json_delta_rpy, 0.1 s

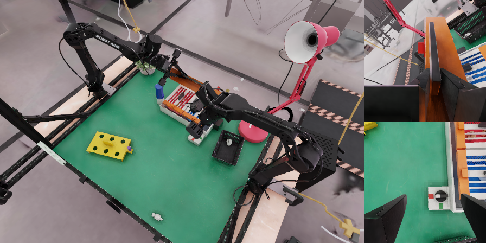R 46 -128 183, 3 50 -86, 100 -5 0, 63. L 205 40 231, 22 -92 -34, -80 3 -60, 11. Camera -389 -344 914, 46 31 -83, 55 -83 0

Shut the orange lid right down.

{"right": {"grip": 0.81}, "left": {"position": {"x": -13.2, "y": 0.1, "z": -8.7}, "rotation": {"roll": 0.1, "pitch": -4.1, "yaw": 0.0}, "grip": 0.13}}
